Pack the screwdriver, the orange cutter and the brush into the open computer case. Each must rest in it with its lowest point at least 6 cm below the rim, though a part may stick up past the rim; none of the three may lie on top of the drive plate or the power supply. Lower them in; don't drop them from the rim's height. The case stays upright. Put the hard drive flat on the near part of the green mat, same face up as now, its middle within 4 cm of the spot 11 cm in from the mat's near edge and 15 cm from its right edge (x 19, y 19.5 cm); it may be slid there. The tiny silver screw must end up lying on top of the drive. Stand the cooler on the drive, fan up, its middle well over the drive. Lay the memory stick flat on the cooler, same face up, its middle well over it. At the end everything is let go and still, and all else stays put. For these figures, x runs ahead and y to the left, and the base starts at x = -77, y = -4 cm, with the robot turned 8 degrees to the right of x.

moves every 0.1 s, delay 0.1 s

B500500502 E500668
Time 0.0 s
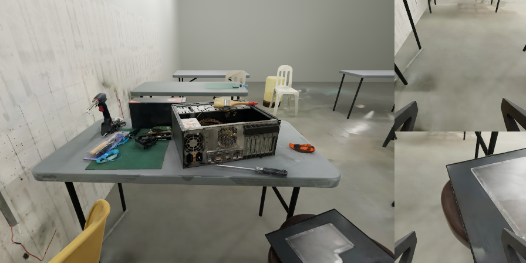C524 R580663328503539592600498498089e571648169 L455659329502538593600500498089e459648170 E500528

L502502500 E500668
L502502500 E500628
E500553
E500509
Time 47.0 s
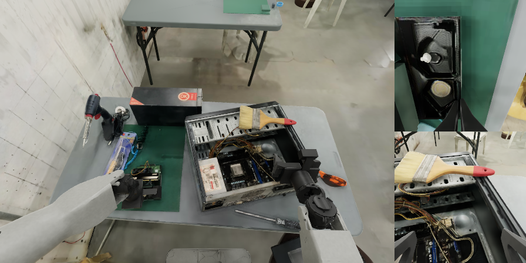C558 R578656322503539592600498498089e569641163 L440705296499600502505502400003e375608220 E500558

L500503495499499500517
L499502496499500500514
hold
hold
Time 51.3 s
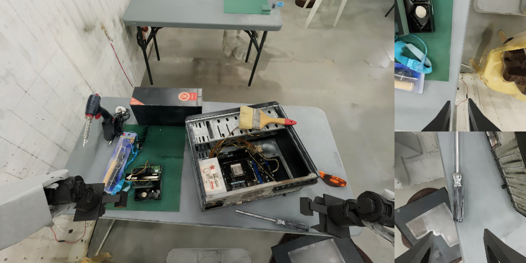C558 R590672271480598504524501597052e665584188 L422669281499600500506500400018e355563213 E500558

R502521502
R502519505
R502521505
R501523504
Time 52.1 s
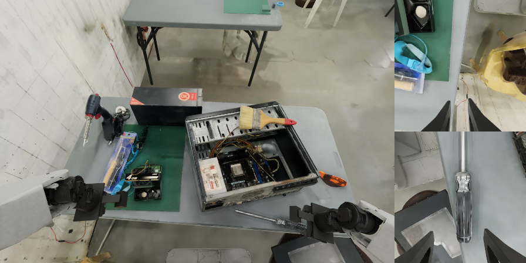C558 R590690270479598504525501597052e659596186 L422669281499600500506500400018e355563213 E500558

R501507502
R500507501
R500507501e493508495
R501507502e493508495
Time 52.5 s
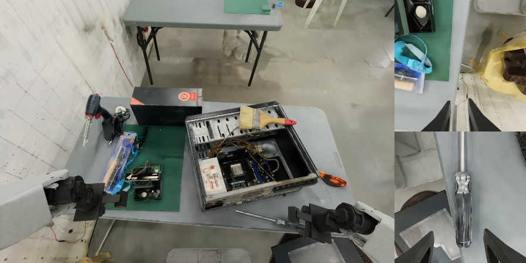C558 R590693270480598505525501597052e658598185 L422669281499600500506500400018e355563213 E500558

R500508500
R500504501
R501501502
hold
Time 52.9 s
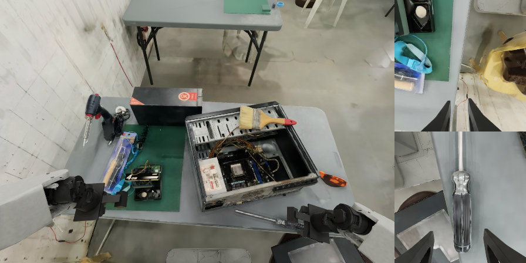C558 R590695271480598505525500597052e656600184 L422669281499600500506500400018e355563213 E500558

hold
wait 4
R499502500
R497504501
R496506501
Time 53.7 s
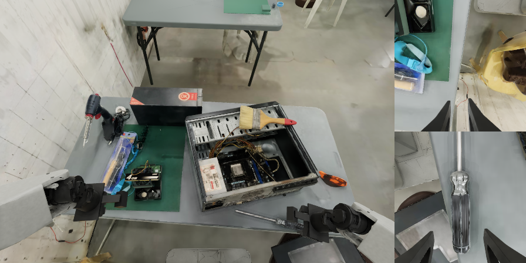C558 R590696271480598505525500597052e656601184 L422669281499600500506500400018e355563213 E500558

R496505502
R497505503
R497505503
R496505503
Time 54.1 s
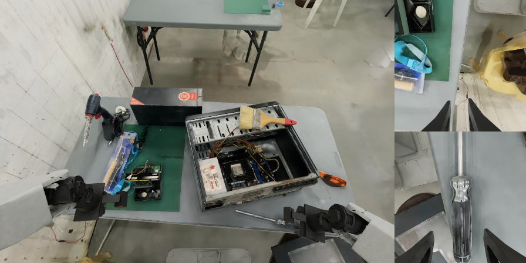C558 R589699271480598505525500597052e654603184 L422669281499600500506500400018e355563213 E500558

R496504502e492509497
R497504502500501500500e492509496
R496506501
R498506501
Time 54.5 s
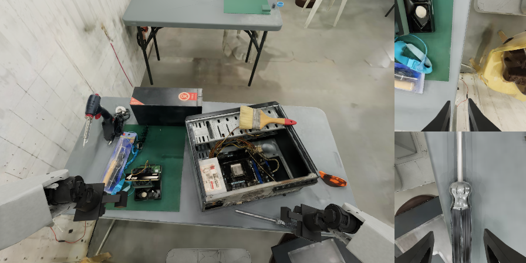C558 R587702272480598505526501597052e652606184 L422669281499600500506500400018e355563213 E500558

R498505502
R498505503
R498505502
R499505502
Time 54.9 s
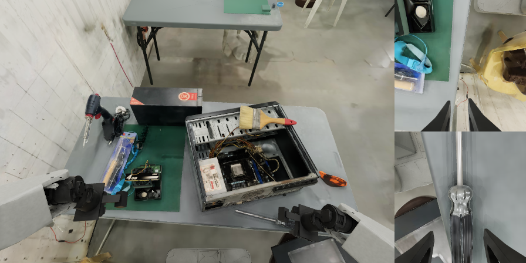C558 R586704272480598505526501597052e650609184 L422669281499600500506500400018e355563213 E500558

R499505501
R499505501
R498505501
R499506502e492507496
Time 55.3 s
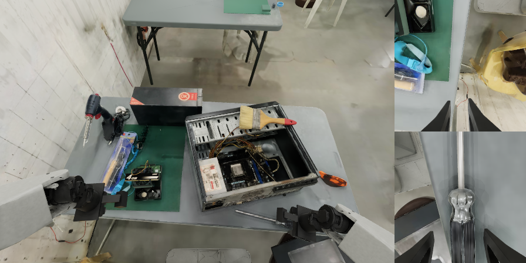C558 R586707272480598504526501597052e649610184 L422669281499600500506500400018e355563213 E500558

R499505502e492507496
R498505500
R498505500
R499506501
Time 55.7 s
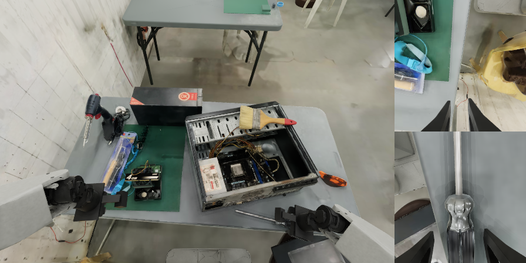C558 R585709272480598505526500597052e646613183 L422669281499600500506500400018e355563213 E500558

R498505501
R498504501
R500500500
hold
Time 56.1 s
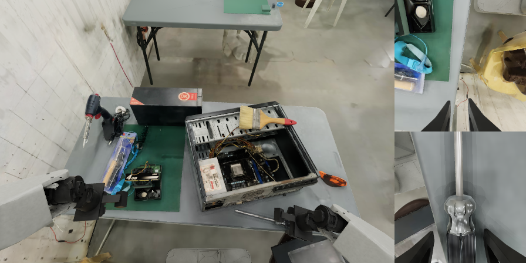C558 R585710272480598504526501597052e646614183 L422669281499600500506500400018e355563213 E500558

hold
hold
R500499500500500500460
R500499501500500500460
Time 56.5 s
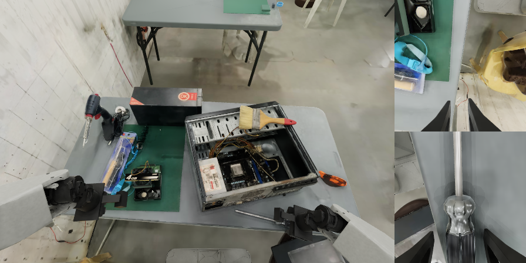C558 R585710273480598504526501597046e646614183 L422669281499600500506500400018e355563213 E500558

R500499499500500500471
R501500501501500499484
R501500501501500499484
R502500502501500499484
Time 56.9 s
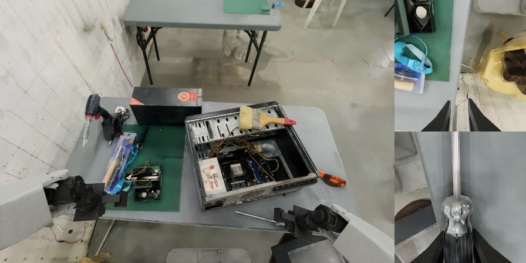C558 R585710272479598503526502597029e646613183 L422669281499600500506500400018e355563213 E500558

R502487500
R502475499
R501455496
R502442494
R501437490
R500439489
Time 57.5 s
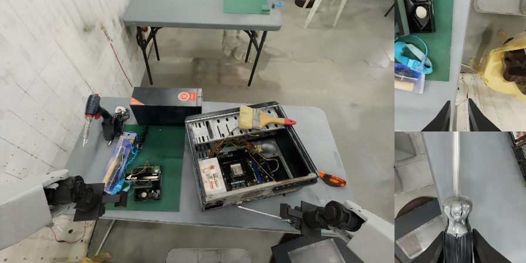C558 R586693273480598506527499596029e652606183 L422669281499600500506500400018e355563213 E500558

R500440488e518467494
R499440488e515469494
R493446503
R487453515498497501490
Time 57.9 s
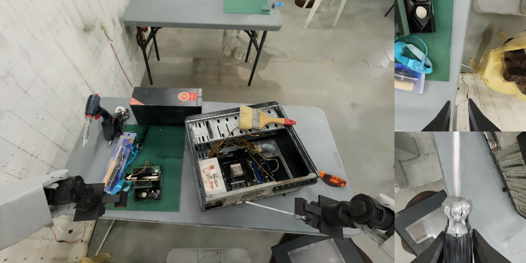C558 R586670271480598506527499596029e659595183 L422669281499600500506500400018e355563213 E500558

R488468533500497501490
R493478548504497499490
R489488546502497500490e494522544
R491491538e492521535
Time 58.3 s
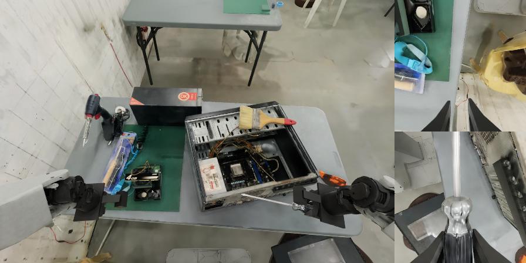C558 R582661278479598504523501597028e661594192 L422669281499600500506500400018e355563213 E500558

R490492545e488527539
R487491553502498500490e485530545
R486491558e482532550
R487492550e483528543
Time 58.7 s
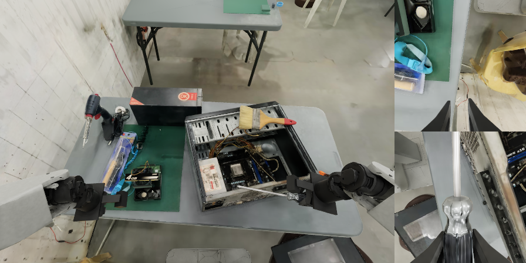C558 R580661286479598503521502598028e659600200 L422669281499600500506500400018e355563213 E500558

R485492553501498500490e479530547
R484492558502497500490e476530550
R483492562502497500490e474529554
R485492552502497500490e478523545
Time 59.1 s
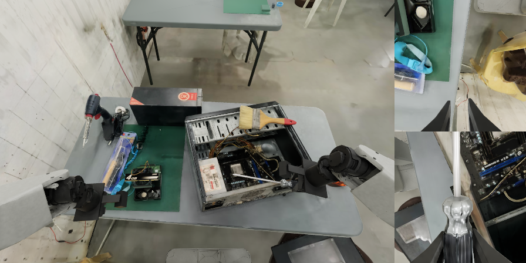C558 R578662297480598502520502598028e654607210 L422669281499600500506500400018e355563213 E500558

R484491554502497500490e477521547
R484491555502497501490e477518549
R484491556e476515549
R488491543e483509538
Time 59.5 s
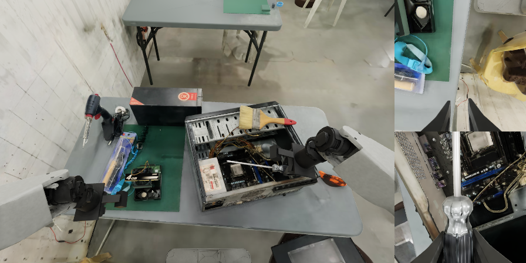C558 R574662311480598502517501599028e648614222 L422669281499600500506500400018e355563213 E500558

R489500539501498500490e482509533
R490509535
R491514530
R493521518
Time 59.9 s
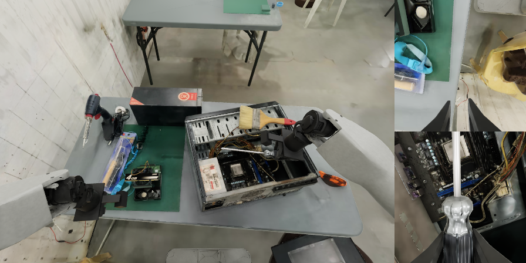C558 R570665325480598503515501599028e641618233 L422669281499600500506500400018e355563213 E500558

R497528508
R499529502
R500533498
R499535497
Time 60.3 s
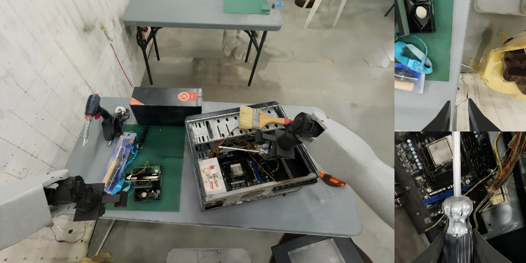C558 R569675330480598504515499599028e636623235 L422669281499600500506500400018e355563213 E500558

R499533497
R498533497
R498531498
R499528499
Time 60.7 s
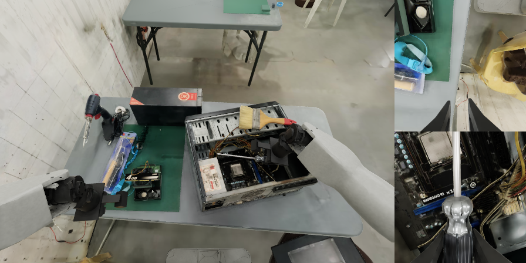C558 R569689330480598503515500599028e632627233 L422669281499600500506500400018e355563213 E500558

R500518498
R500513499e491507495
R500512500e491506496
R498511500
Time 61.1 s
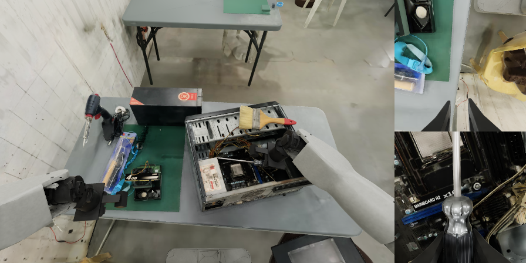C558 R570697330480598503515500599028e629630232 L422669281499600500506500400018e355563213 E500558

R498510498
R500508498
R499503499
R499502500
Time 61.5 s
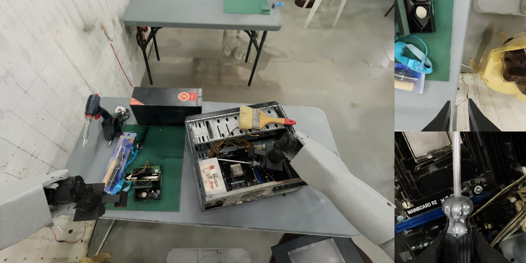C558 R569701330480598503515500599028e627631231 L422669281499600500506500400018e355563213 E500558

R499504500
R500506499
R500505499
R499502499500499500515
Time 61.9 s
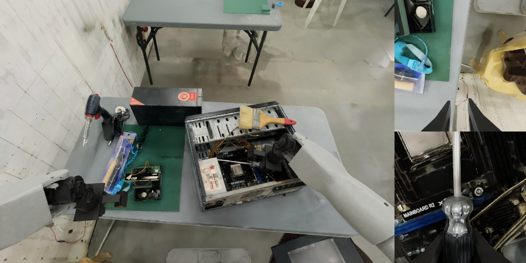C558 R569703330480598503515500599028e626632231 L422669281499600500506500400018e355563213 E500558

R499499499500499500515
R499498500500500501513
R500498500
R500498499
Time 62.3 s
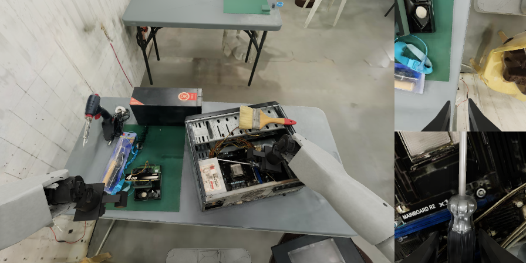C558 R569704330480598503514499599042e625632231 L422669281499600500506500400018e355563213 E500558

R500498499
R500498499
R500498500
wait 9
R500485500
R500471500
R499451501
R504440502
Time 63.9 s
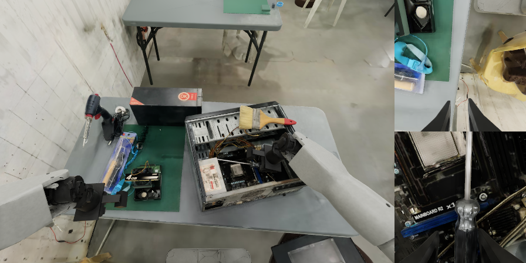C558 R567698328478598502514501599042e627631231 L422669281499600500506500400018e355563213 E500558

R504434503
R503432506
R510436503502500499522
R519440501501500499522
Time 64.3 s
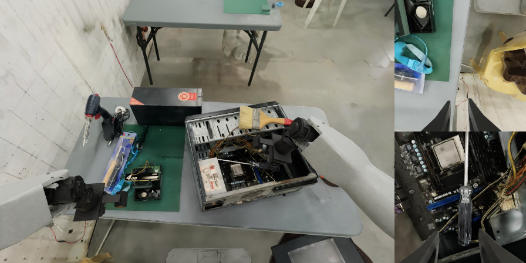C558 R568675328478598502514501599046e635624233 L422669281499600500506500400018e355563213 E500558

R532461498501501497513
R538480497501502496500
R539492494500502497500
R527499492
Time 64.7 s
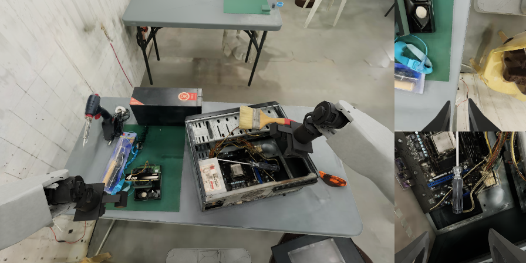C558 R579659329480598504516499599062e644616233 L422669281499600500506500400018e355563213 E500558

R527501492499501498500e518481490
R532500494499502497500e520477489
R540499493499502497500
R534499495500501497500
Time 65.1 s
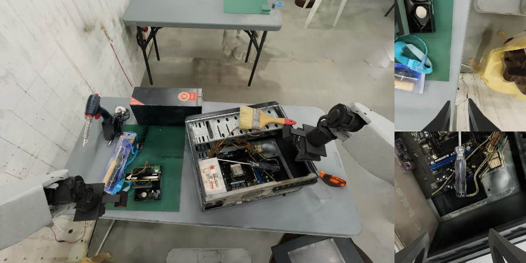C558 R590660326482598503518500598062e650610229 L422669281499600500506500400018e355563213 E500558

R531501494499501497500
R532502492499501497500
R538501492499502498500
R532501493499502498500
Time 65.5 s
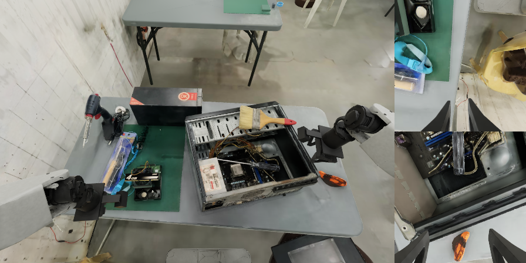C558 R602659324485599503520500598062e656604224 L422669281499600500506500400018e355563213 E500558

R533501494499502497500
R533501493499501497500
R538501491499502497500
R531502493499502498500
